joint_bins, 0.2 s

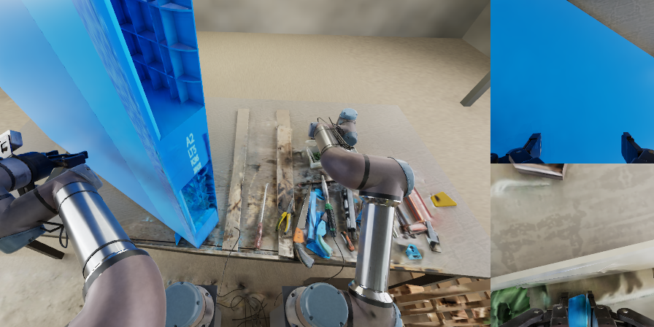R joints -100 -148 -56 -65 90 -192, 780 -484 24, 0 -1 -100, 3 -100 1, 22. L joints 138 -99 113 -148 -128 34, 382 579 465, 83 -1 -56, 2 100 0, 87. Camera -63 33 990, 62 -1 -78, 1 -100 2

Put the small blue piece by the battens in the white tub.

128 129 129 126 128 128 179 128 128 128 128 128 128 255
